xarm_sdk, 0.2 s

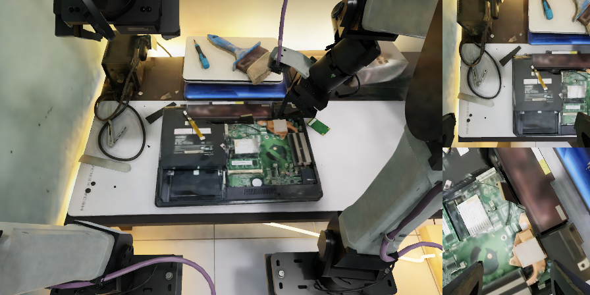R 309 -134 106, 8 46 -88, 89 -43 -14, 52. L 267 125 310, 46 0 -89, 1 -100 0, 90. Camera -82 16 563, 54 -2 -84, -2 -100 1
right.set_servo_cartesian([308.9, -134.1, 105.7, -170.7, -26.7, 60.0])
right.set_gripper_position(494)
left.set_servo_cartesian([267.2, 125.2, 310.0, 180.0, -27.6, 0.4])
left.set_gripper_position(850)

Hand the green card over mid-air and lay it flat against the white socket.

right.set_servo_cartesian([321.3, -192.6, 106.9, -179.5, -24.4, 54.4])
right.set_gripper_position(492)
left.set_servo_cartesian([267.1, 125.4, 310.1, 180.0, -27.6, 0.4])
